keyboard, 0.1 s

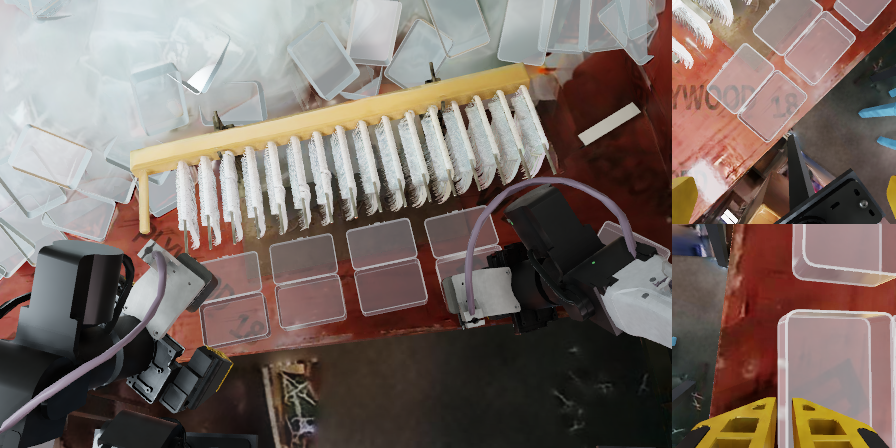R 85 912 219, -49 87 10, -20 -22 95, 6. L -251 740 147, 25 91 32, 79 0 -61, 94. Camera 933, -11 94 33, 99 12 0

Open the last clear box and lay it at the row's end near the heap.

R> z2
